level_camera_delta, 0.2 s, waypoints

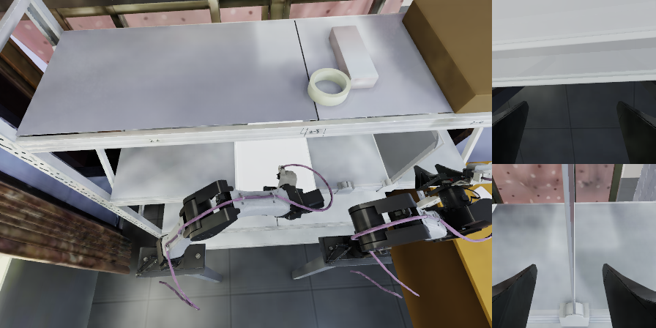R 537 672 335, -6 -1 100, 100 2 6, 63. L 97 879 279, -8 86 50, 99 12 -4, 86. Camera 884, -2 88 47, 100 2 0

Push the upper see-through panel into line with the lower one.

R501500506501500499494 L502498511487488489501
